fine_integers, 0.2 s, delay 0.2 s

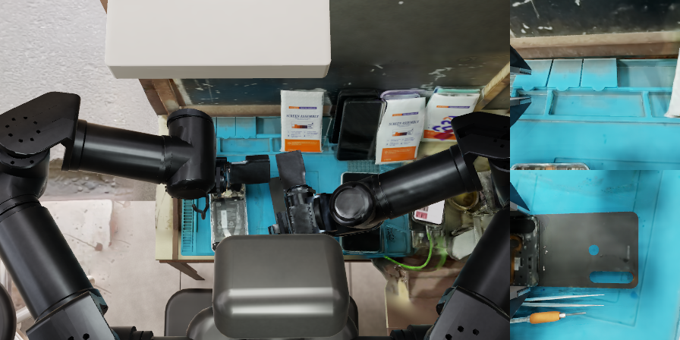R 219 -61 11, 0 0 -100, 17 -98 0, 68. L 396 120 44, 57 0 -82, -82 0 -57, 23. Camera 57 22 1302, 22 0 -98, 0 -100 0
21896,-6078,1150,-31273,-2747,70,6780,39568,12045,4410,-18706,18742,-5874,2276

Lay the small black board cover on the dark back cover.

21921,-6096,1134,-31287,-2735,73,5794,39939,12086,4264,-18655,18731,-5867,2370
